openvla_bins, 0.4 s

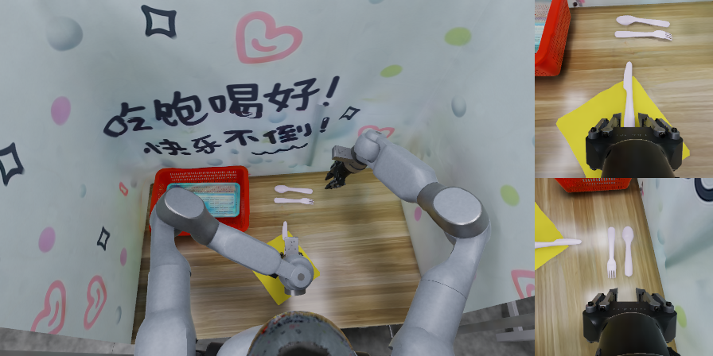R 219 20 1285, -31 37 88, 10 -90 42, 34. L 71 270 1233, -1 4 100, 100 -3 1, 32. Camera 1257, 0 -46 -89

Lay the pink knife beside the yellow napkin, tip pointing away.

128 128 128 128 128 128 86 127 128 138 128 129 129 81
